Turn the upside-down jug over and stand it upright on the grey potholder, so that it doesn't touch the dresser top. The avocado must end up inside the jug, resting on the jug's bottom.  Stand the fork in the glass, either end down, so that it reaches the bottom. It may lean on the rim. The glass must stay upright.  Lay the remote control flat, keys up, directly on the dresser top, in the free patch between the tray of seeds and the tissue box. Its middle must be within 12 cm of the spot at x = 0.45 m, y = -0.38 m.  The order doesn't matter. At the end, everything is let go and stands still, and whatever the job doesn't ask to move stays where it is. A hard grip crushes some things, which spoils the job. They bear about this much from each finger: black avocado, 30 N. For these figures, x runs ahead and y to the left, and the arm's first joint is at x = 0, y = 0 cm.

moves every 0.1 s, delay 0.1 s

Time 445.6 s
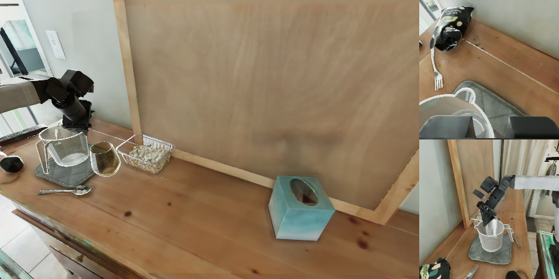C534 R390603406479573565597511520007

R497500505504499501493
R497500503503499500493
R497499502
R498499500
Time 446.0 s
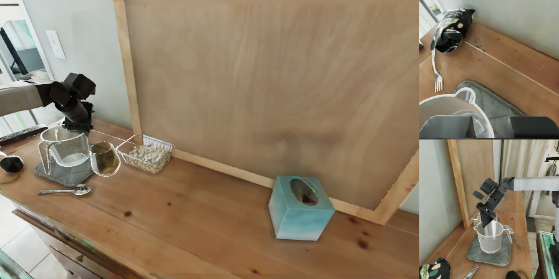C534 R390605407476571567597512521007

R498499499
R498499499
R498499499500500498523
R498499499500500498523
R498499499500500498521
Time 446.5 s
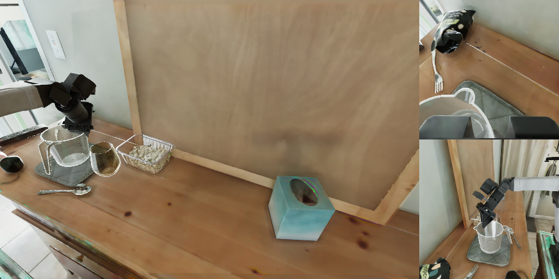C534 R390606407476570567597513521019

R500495500
R500492501
R500492501
R499492501
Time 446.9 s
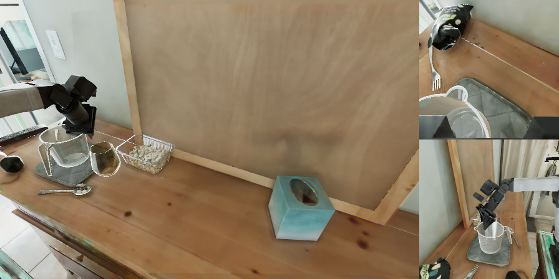C534 R391607406477572566597512520030

R499492501
R499492501
R499492501
R499493501
R500494501
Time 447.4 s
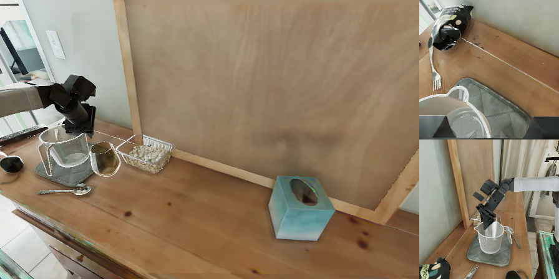C534 R390606406477571566597512520030

R500496501
R501498502
hold
hold
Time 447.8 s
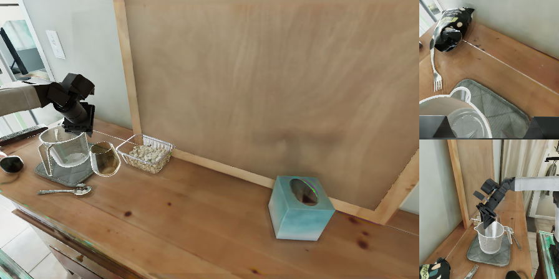C534 R390605406478571567597511521030

hold
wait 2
R499483500
R499465500
R484458493499499499500
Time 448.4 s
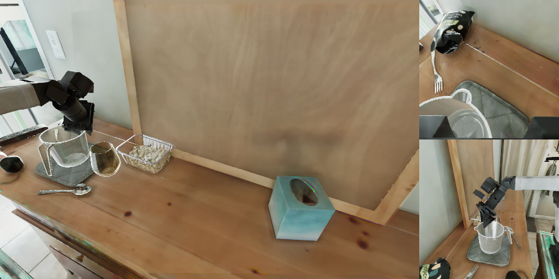C534 R391601407478569569597510521030

R467470484495498499500
R454496474488498501509
R451505469486499501509
R459502470489501500505
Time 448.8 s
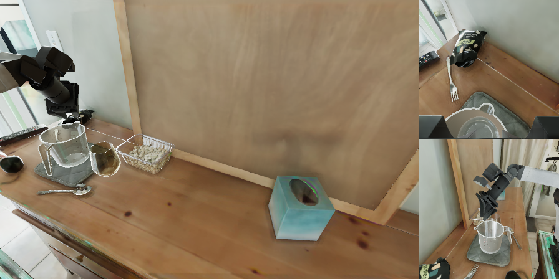C534 R381588407478567570596505526037

R463503471491502499512
R463508471491502499512
R463513473491502499507
R463518475491502498511
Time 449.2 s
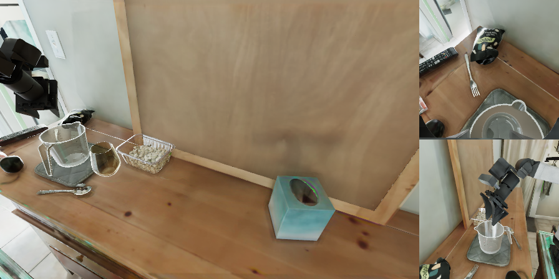C534 R369584402477569569596503529054

R464520476491502498512
R466521478492503498507
R468523481494503498507
R469525482495503498507
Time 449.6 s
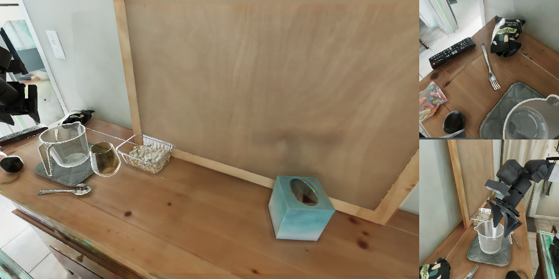C534 R353587393477574563595502533067

R470526484496503498505
R472529487496503498500
R474532489497503498500
R478533490497503498500
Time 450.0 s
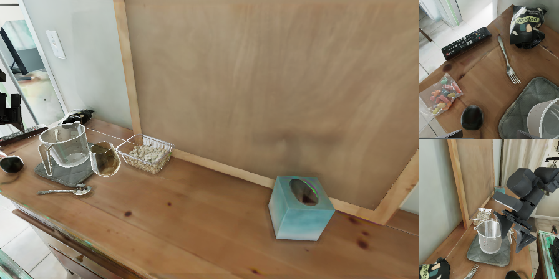C534 R341594387477576560594501535074

R486525493498503499500
R490522496499503499500
R493519498
R493521496
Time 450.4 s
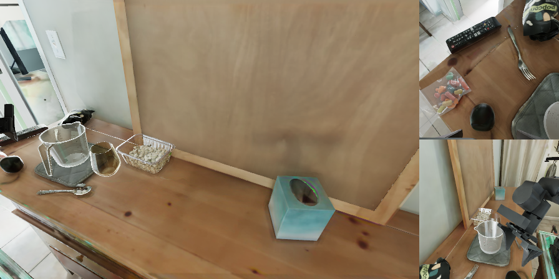C534 R336601385478578559594500535074

R493521495498501500500
R495519496
R496517496
R497516496
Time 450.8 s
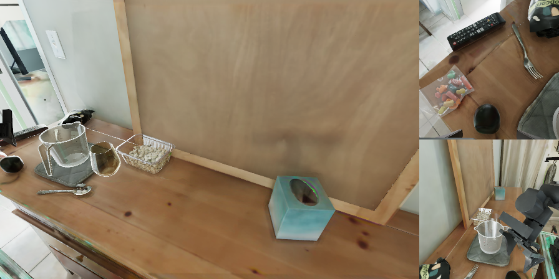C534 R333605384478578559593500536074

R497516495
R497516495
R497515495498501499500
R499513495497501499500
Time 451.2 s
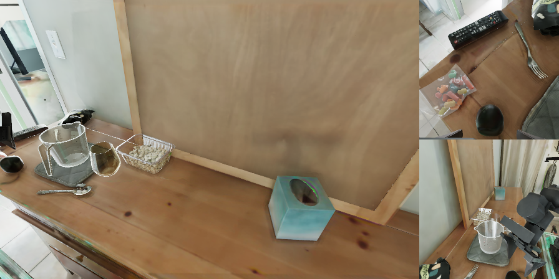C534 R332607384477578559593500536074

R501510496497501499500
R502510496497502499500
R502510496497502499500
R502510496497502499500
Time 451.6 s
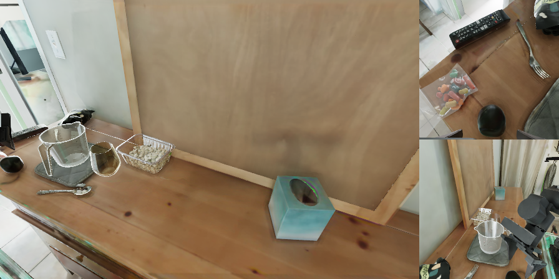C534 R331608383477578559593500536074

R502509496
R501507497
R500504498
R500503499
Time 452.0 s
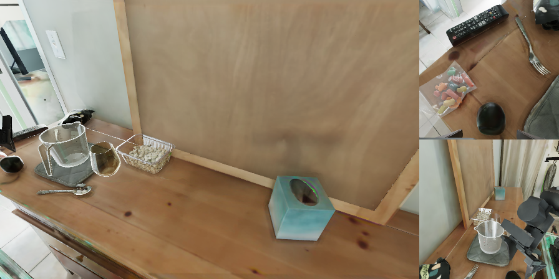C534 R332610383479579558594500534074

R500503499
R500502500
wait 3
R501511501
R502520501
R502519501
